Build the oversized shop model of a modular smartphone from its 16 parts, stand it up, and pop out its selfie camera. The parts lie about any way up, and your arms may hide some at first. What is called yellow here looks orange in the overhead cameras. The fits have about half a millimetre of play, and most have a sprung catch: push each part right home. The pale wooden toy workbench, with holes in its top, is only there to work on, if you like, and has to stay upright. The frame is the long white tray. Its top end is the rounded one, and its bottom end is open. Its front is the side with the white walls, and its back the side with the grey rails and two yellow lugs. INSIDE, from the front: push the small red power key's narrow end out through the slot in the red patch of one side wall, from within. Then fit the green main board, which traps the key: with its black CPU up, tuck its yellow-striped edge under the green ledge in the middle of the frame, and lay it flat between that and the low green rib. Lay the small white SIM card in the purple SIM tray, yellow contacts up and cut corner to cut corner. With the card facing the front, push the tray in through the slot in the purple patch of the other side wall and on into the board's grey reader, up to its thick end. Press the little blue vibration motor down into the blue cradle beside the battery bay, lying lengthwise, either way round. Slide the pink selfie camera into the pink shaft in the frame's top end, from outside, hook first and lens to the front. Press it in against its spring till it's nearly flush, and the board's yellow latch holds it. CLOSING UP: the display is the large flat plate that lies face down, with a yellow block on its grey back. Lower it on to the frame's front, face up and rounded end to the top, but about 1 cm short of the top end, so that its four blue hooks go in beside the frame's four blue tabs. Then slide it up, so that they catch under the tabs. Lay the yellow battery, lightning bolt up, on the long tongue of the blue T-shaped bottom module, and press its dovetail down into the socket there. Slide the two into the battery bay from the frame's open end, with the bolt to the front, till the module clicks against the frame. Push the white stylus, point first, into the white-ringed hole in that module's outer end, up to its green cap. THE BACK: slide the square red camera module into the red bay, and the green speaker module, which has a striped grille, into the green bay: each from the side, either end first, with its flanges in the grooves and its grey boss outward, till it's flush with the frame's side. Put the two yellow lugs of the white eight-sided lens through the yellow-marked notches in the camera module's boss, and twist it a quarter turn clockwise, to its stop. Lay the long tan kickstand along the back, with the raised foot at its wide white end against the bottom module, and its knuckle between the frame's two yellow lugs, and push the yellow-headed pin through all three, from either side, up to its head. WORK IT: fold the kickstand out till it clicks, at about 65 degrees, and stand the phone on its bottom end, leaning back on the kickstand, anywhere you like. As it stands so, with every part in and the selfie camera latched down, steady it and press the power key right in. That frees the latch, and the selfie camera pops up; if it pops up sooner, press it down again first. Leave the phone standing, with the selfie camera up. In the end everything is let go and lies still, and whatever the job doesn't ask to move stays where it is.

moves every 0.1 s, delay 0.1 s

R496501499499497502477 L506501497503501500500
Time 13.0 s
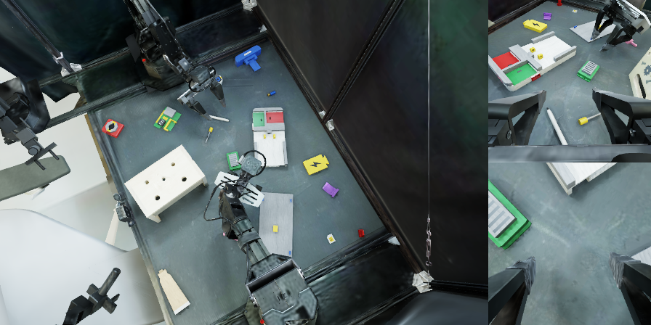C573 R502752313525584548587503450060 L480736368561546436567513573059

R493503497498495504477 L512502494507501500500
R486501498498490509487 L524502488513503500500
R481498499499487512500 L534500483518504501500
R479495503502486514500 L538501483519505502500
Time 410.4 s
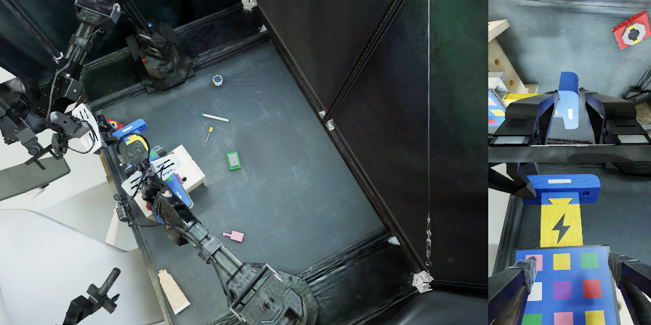C573 R432710322458557570585499552059 L404723340530594512551494414024

R497495499 L505500494
R497495499 L505499495
R497495499 L504500497
R498495499 L503499498
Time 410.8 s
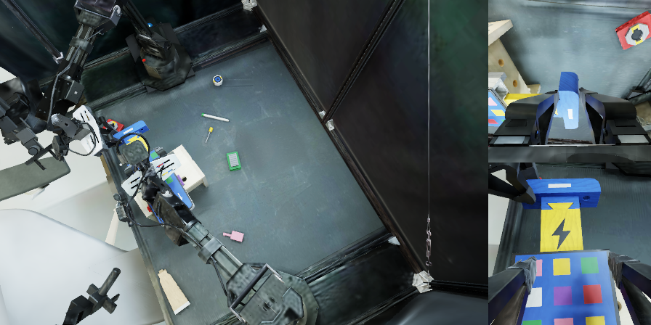C573 R432710322457557570585499552059 L405723339530595512551495414024

R497495499 L503499499
R497494499 L502499498
R497495499 L503499499
R497494499 L503499498
R496494498 L503500499
R497495499 L502500499
R497495499 L503499498
R497495499 L503500499
R497494499 L503500499
R497495499 L503500499
R497495499 L503500499
R497496499 L502499499
R497495499 L503500499
R497494499 L503500499
R497495499 L503500499
R497494499 L502499499
R497495499 L503499499
R497494499 L503500498
R497495499 L503500498
R497495499 L502500499
R497496499 L503499499
R498496500 L503499499
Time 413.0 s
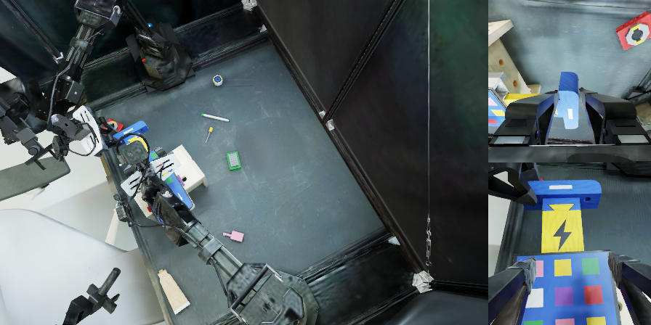C573 R431709322457557570585499553059 L405723339530594512551495414024

L503499499
R500497501 L503499499
R500497501 L503500499
R500497501 L502500499
R500498501
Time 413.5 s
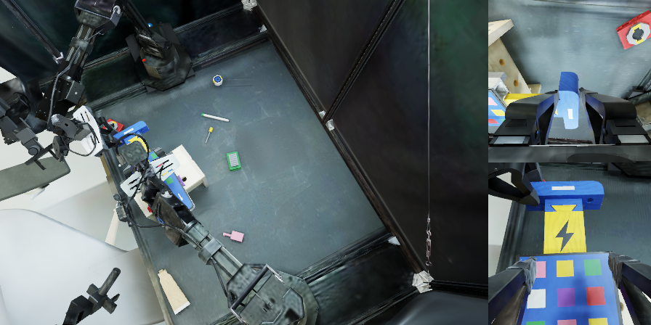C573 R431709321457556570585499553059 L405723339531594512551494414024

R500498501
R500498501
R499498501
R500498501
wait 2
R502496496499501503500
R504494492497502506500
R511494482493503512500
R515495475491504516500
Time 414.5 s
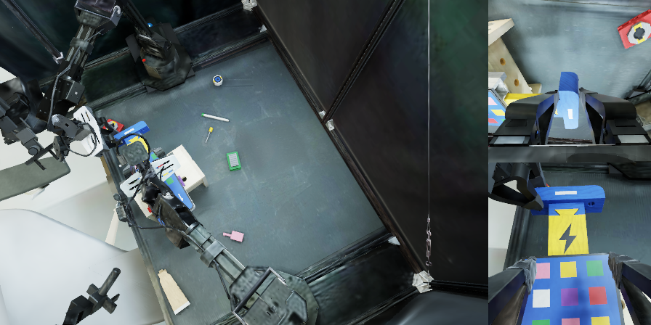C573 R431707319454555570585504553059 L406723338531594512551494414024

R518494474490505518500
R519495475490506518500
R521497476489507518500
R522499476489507518500
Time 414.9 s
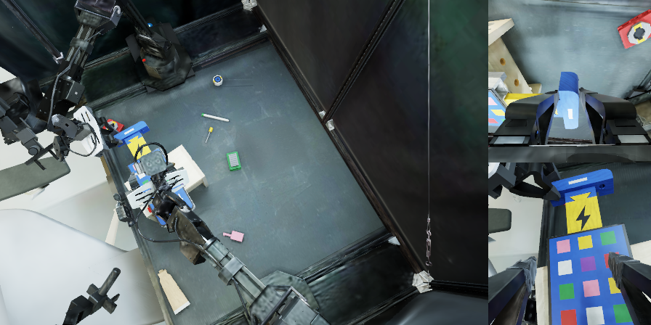C573 R435702309445551566583528547059 L406723338531594512551494414024

R522500476489507518500
R520502477489507518500
R519504478489507517500
R519505478489507517500
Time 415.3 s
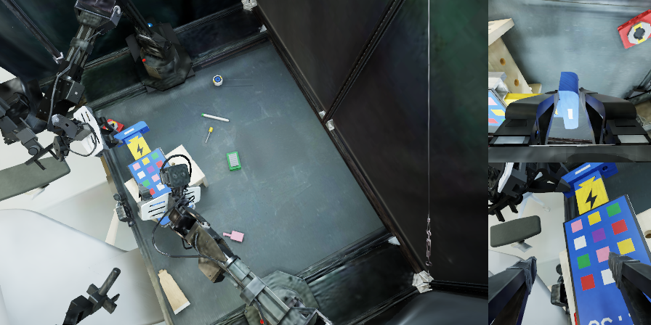C573 R441698299438545565577553536059 L406723338531594512551494414024

R518507479489507517500
R517508480489506517500
R515512482489506516500
R514514483489506516500
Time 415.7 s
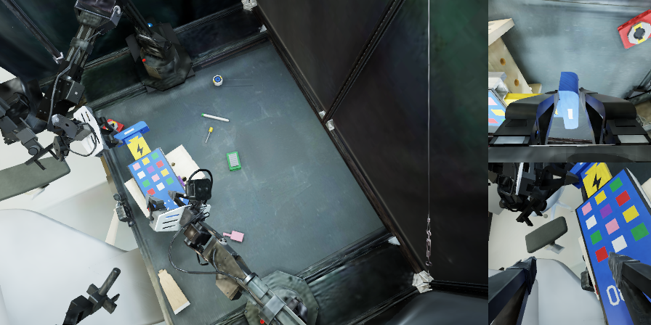C573 R446696290433537564564573524059 L406723338531594512551494414024

R514517484489507516500
R513517484489507518500
R512519485489508518500
R510521484489507517500
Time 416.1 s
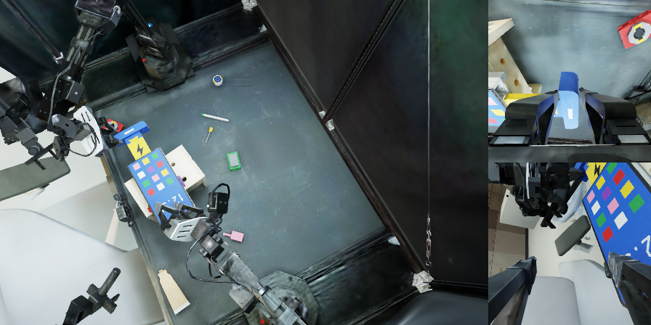C573 R450697284430528565545589511059 L406723338531594512551494414024

R509524485489507517500
R509526486489507517500
R508531487490507516500
R508533487491508515500
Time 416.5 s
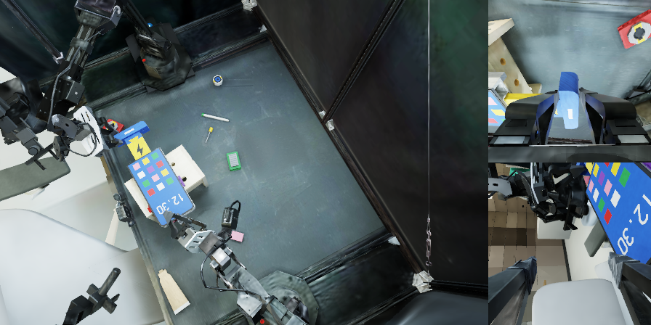C573 R453700278430518569522598497059 L406723338531594512551494414024

R508535490493508512500
R507538491494508510500
R508538493496508506500
R507537493498508502500
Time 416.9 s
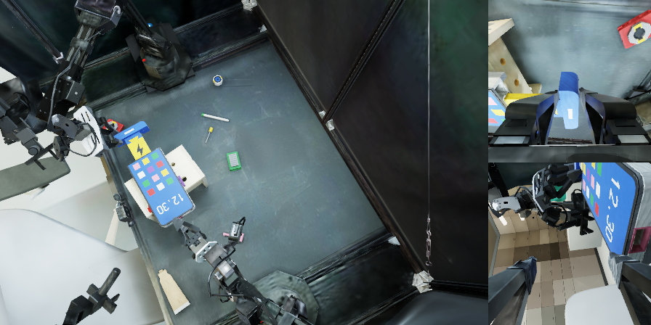C573 R455707275434509574501599489059 L406723338531594512551494414024

R507537493501509499500
R507538494503509497500
R507536495506508495500
R507533497507507493500
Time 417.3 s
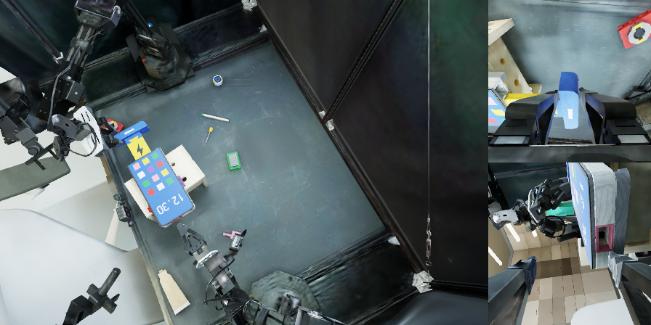C573 R456715273441504581496600492059 L406723338531594512551494414024

R504525503506505493500
R500518507503502494500
R498512510501502496500
R499511509500501496500
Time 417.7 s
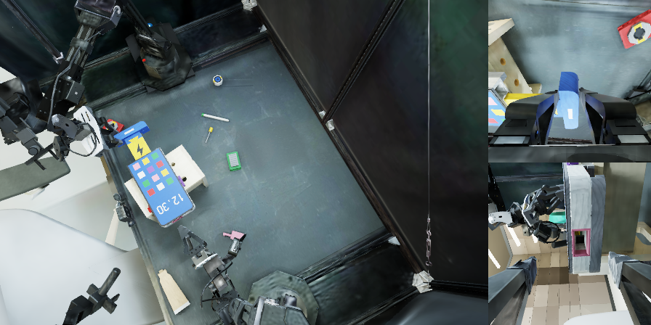C573 R455721274445500584498600499059 L406723338531594512551494414024

R500510508499501497500
R500510509499501497500
R500511509499501496500
R499511509499501496500
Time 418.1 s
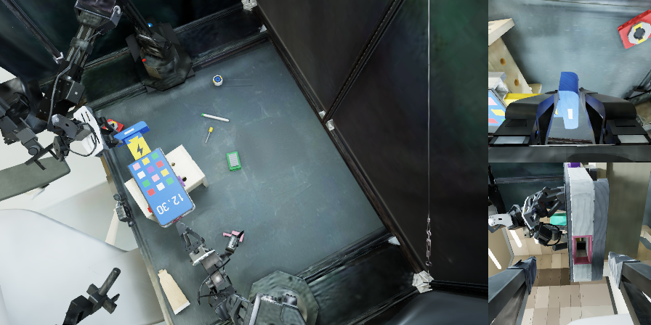C573 R454721276445499584498600499059 L406723338531594512551494414024

R500511506499500496500
R502512505499501496500
R502511503499501496500
R503511502499501496500
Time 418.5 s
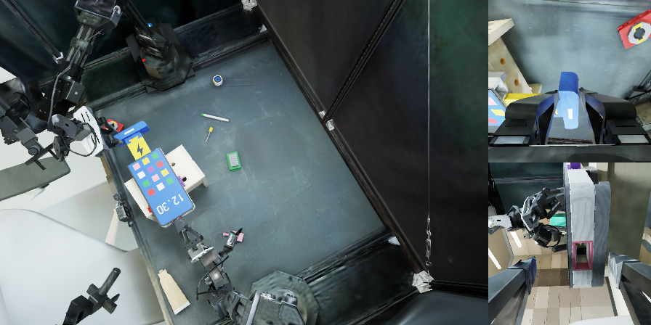C573 R453721278445499584498600499059 L406723338531594512551494414024

R503510502499501496500
R503510502499501496500
R503511502499500496500
R503510502499500496500
R504511502499501496500
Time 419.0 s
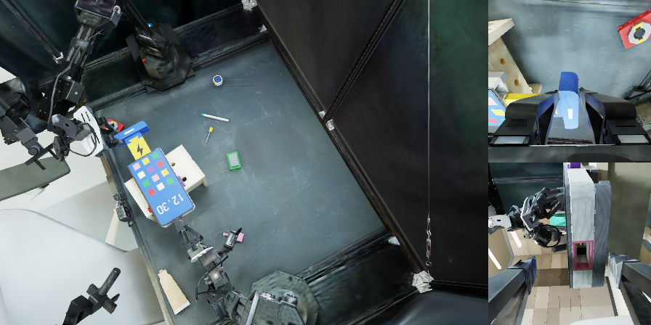C573 R452721278445499584498600499059 L406723338531594512551494414024

R504510501499501496500
R504510501499501496500
R504510501499501496500
R503510501499500496500
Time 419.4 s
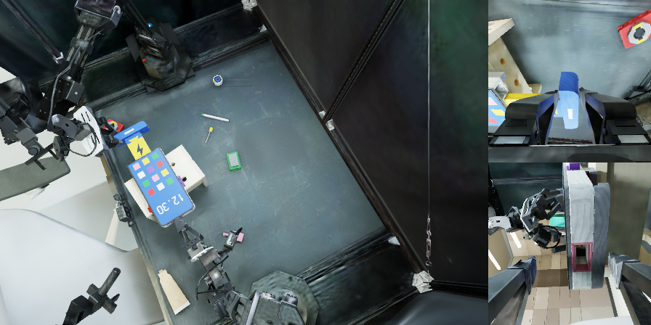C573 R453721278446500584498600499059 L406723338531594512551494414024

R504510501499500496500
R503510501499500496500
R503510502499501496500
R504509501499501497500
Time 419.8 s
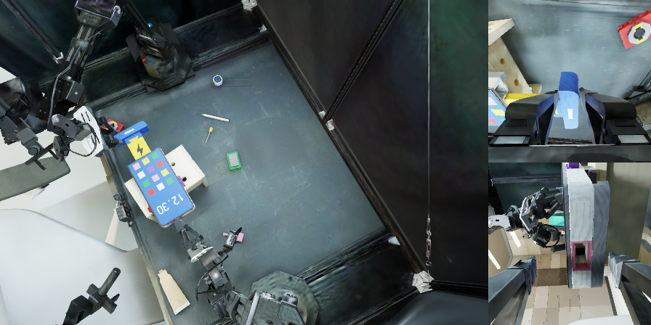C573 R452721278445500584498600499059 L406723338531594512551494414024

R504509502499501497500
R504510501499501496500
R503509501499501497500
R503509501500501497500
R503508501500500497500
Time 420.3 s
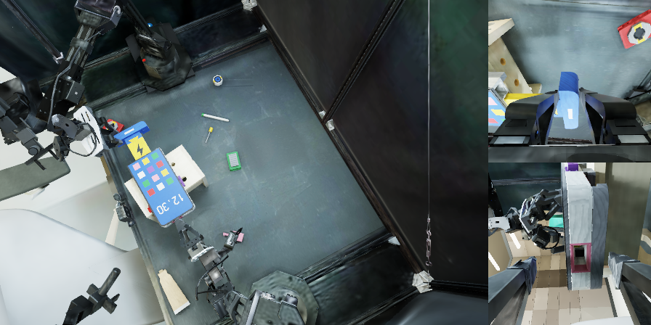C573 R453721278446500584498600499059 L406723338531594512551494414024

R503510501499500496500
R503509501499500496500
R503510501499501496500
R504509501499501497500
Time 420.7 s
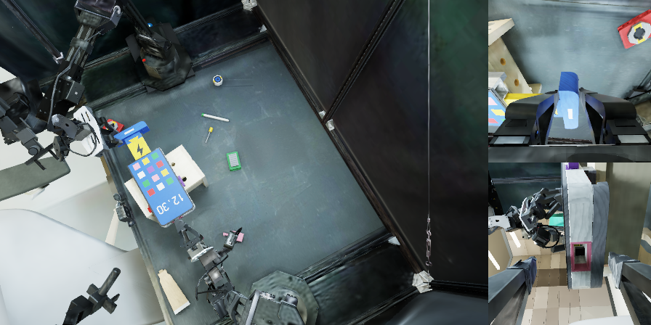C573 R452721278445500584498600499059 L406723338531594512551494414024

R504509501500501497500
R503509501500500497500
R504510501499500496500
R504510501499500496500
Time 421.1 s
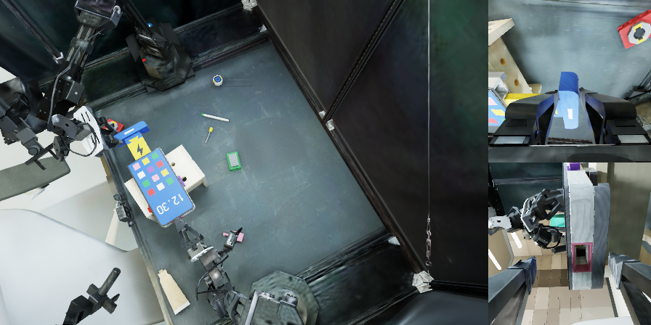C573 R453721278445499584498600499059 L406723338531594512551494414024

R504510501499501496500
R505510502499501496500
R504510501499501496500
R504510501499501496500
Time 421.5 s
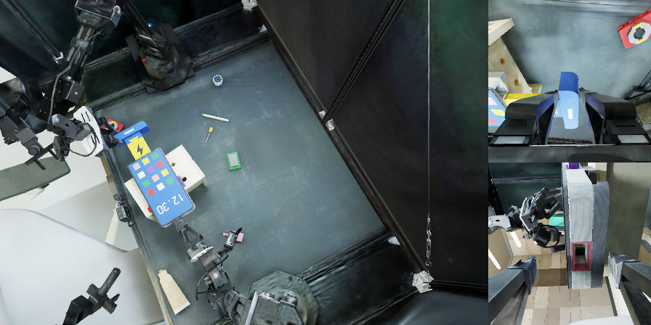C573 R452721278445500584498600499059 L406723338531594512551494414024

R504509501499501496500
R504509501499501496500
R503508501499500497500
R503509501500500496500
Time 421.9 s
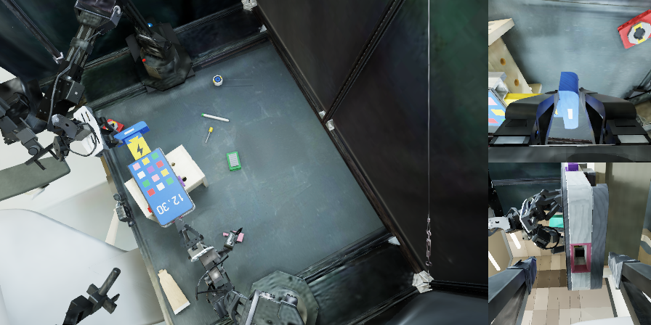C573 R453721278446500584498600499059 L406723338531594512551494414024

R503509501500500497500
R504509501499501497500
R504510501499501496500
R504510501499501496500
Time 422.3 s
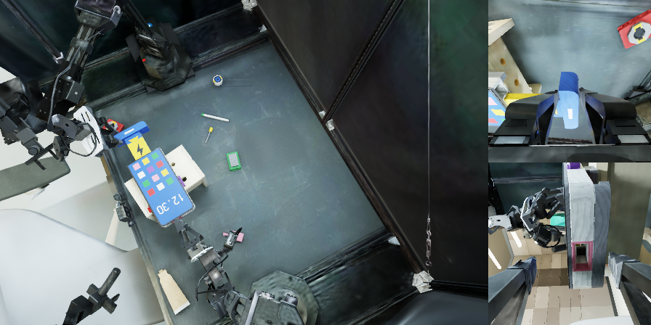C573 R452721278445499584498600499059 L406723338531594512551494414024

R504510501499501496500
R503510501499500496500
R503509501499500496500
R503509501499500496500
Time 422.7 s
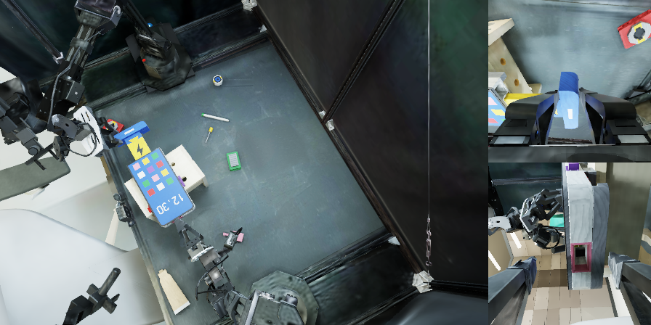C573 R453721278446500584498600499059 L406723338531594512551494414024

R503509501499501496500
R504509501500501496500
R503509501500500497500
R504508502500501497500
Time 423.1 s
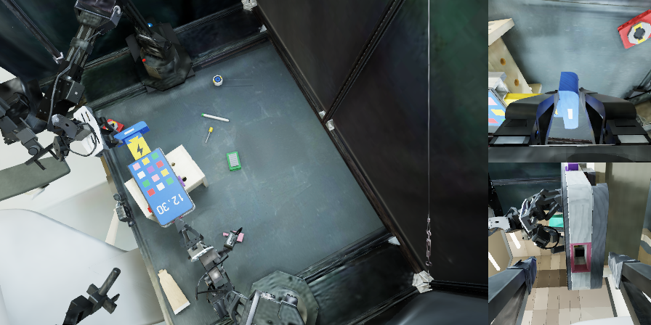C573 R453721278446500584498600499059 L406723338531594512551494414024

R503510501499500496500
R503510501499501496500
R504510501499501496500
R504509501499501496500
R504510501499500496500
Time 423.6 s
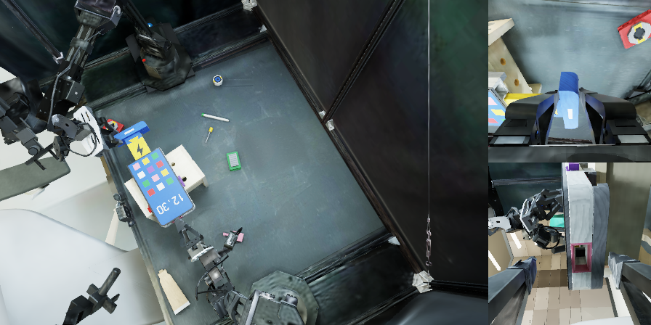C573 R453721278446500584498600499059 L406723338531594512551494414024

R504510501499500496500
R503508501500500497500
R504509502499501496500
R504509502499501496500
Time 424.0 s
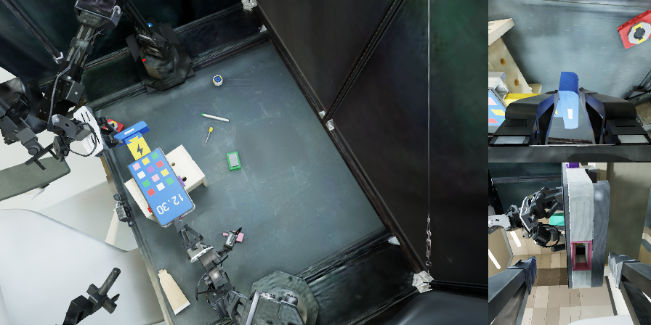C573 R452721278445500584498600499059 L406723338531594512551494414024

R505510502499501496500
R504509501500501497500
R505509502500501497500
R504509501499501496500
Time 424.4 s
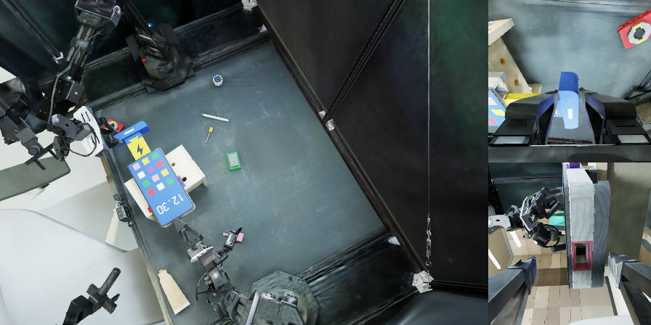C573 R452721278445500584498600499059 L406723338531594512551494414024

R504511502499501496500
R504510501499501496500
R503510501499500496500
R504510501499500496500
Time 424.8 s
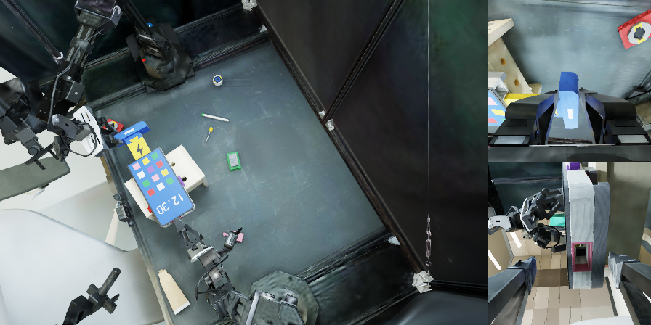C573 R452721278445500584498600499059 L406723338531594512551494414024

R504511502499501496500
R504513502499501496500
R503516505499501496500
R502516507499501497500
